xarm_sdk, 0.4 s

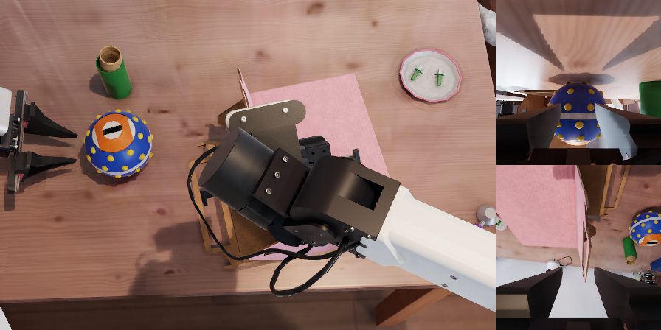R 270 -12 253, 64 6 -77, -16 99 -6, 38. L 391 292 45, 2 -89 -46, 100 3 -1, 41. Camera -2 29 885, 39 -2 -92, -4 -100 0
right.set_servo_cartesian([270.4, -11.7, 253.1, -175.7, 39.5, -168.0])
right.set_gripper_position(372)
left.set_servo_cartesian([390.5, 292.4, 45.2, -178.5, 62.6, 92.8])
left.set_gripper_position(398)

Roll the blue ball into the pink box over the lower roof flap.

right.set_servo_cartesian([266.7, -4.2, 210.4, -165.8, 38.6, -160.5])
right.set_gripper_position(383)
left.set_servo_cartesian([390.5, 292.4, 45.1, -178.5, 62.5, 93.0])
left.set_gripper_position(403)
